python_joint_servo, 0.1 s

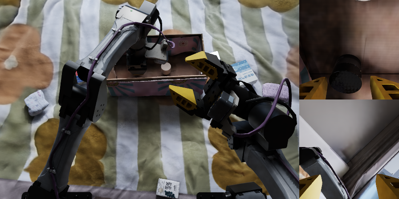R joints 9 63 27 79 -59 -13, 225 -72 412, 24 90 35, 52 -43 74, 58. L joints -27 148 137 -76 1 62, 454 23 59, 4 -3 -100, -100 -2 -4, 46. Camera -8 -4 865, 38 -1 -93, 0 -100 1
right.servo_j([0.151, 1.093, 0.469, 1.379, -1.027, -0.231])
right.gripper.move(0.058)
left.servo_j([-0.464, 2.589, 2.386, -1.322, 0.014, 1.087])
left.gripper.move(0.046)

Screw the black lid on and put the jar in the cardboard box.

right.gripper.move(0.059)
left.servo_j([-0.464, 2.539, 2.352, -1.316, 0.014, 1.086])
